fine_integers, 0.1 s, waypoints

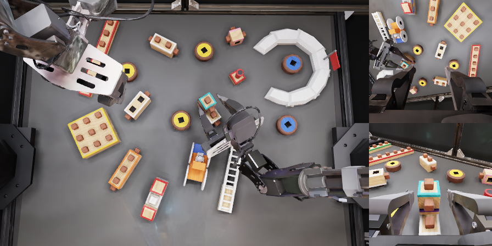R 140 -63 71, 82 50 -26, 52 -85 1, 49. L 123 133 260, -4 -22 -97, 39 90 -22, 54. Camera 3 0 712, 14 0 -99, 0 -100 0
14043,-6310,7116,-21815,-6231,-16668,4874,12317,13286,26023,6219,30526,-3551,5353

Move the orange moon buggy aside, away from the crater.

11577,-8343,9855,-21645,-6296,-16645,5042,12250,13304,26078,6123,30522,-3548,5496
